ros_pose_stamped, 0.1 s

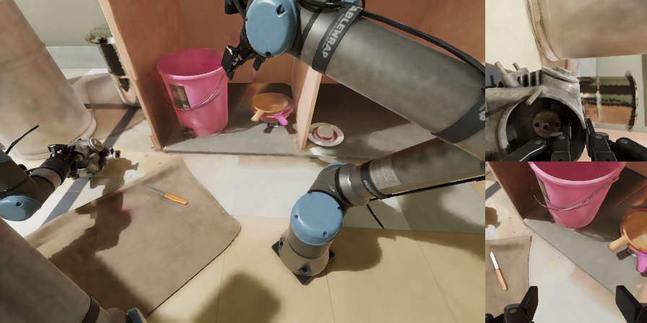R 380 -373 411, 48 -1 -88, -2 -100 0, 87. L 730 154 154, 89 -39 -23, 21 -9 97, 18. Camera -128 -12 692, 57 -39 -72, -59 -81 -3
right_pose: {position: {x: 0.3798, y: -0.3730, z: 0.4107}, orientation: {x: 0.969, y: -0.009, z: 0.247, w: 0.003}}
right_gripper: {position: 0.0873}
left_pose: {position: {x: 0.7298, y: 0.1536, z: 0.1537}, orientation: {x: 0.656, y: 0.428, z: 0.339, w: 0.521}}
left_gripper: {position: 0.0183}

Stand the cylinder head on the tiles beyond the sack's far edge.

left_pose: {position: {x: 0.7336, y: 0.1541, z: 0.1276}, orientation: {x: 0.632, y: 0.413, z: 0.357, w: 0.550}}
left_gripper: {position: 0.0000}
